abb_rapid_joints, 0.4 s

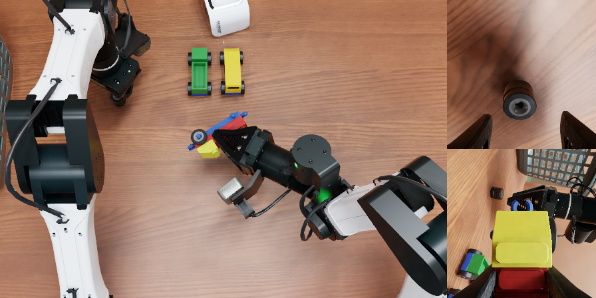R joints 32 110 29 67 -24 -102, 326 40 115, 53 83 -18, 0 21 98, 31. L joints 0 137 116 -70 0 30, 457 236 58, -1 -1 -100, -54 -84 2, 45. Camera 24 60 916, 33 -3 -94, -4 -100 2
T_ROB_R: MoveAbsJ [31.7,109.7,28.6,67.2,-24.1,-101.7], vmax, fine, tool0;
T_ROB_R: g_MoveTo 31.4;
T_ROB_L: MoveAbsJ [-0.1,136.7,116.0,-70.3,0.4,30.1], vmax, fine, tool0;
T_ROB_L: g_MoveTo 44.8;

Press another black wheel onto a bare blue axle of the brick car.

T_ROB_R: g_MoveTo 0.0;
T_ROB_L: MoveAbsJ [0.4,136.8,115.4,-70.4,-0.6,29.6], vmax, fine, tool0;
